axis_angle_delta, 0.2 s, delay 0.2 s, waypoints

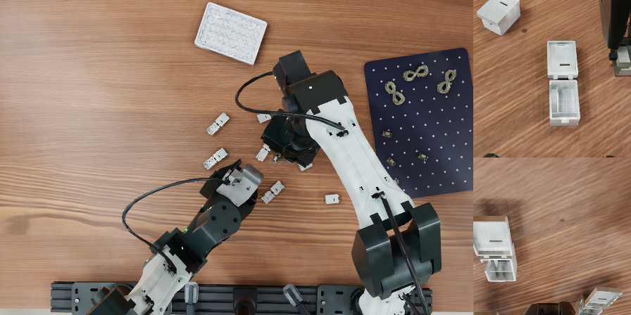R 303 -62 53, -38 21 -90, -53 -85 3, 10. L 266 4 35, 66 -47 -59, -58 -82 0, 34. Camera 294 17 894, 0 1 -100, 2 -100 -1

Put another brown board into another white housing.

right position: 0.8 1.6 -0.5; rotation: 0.57 -0.74 0.35 1.8; gripper: 0.5
left position: 0.9 -0.9 -0.6; rotation: -0.26 -0.38 0.89 3.1; gripper: 3.3
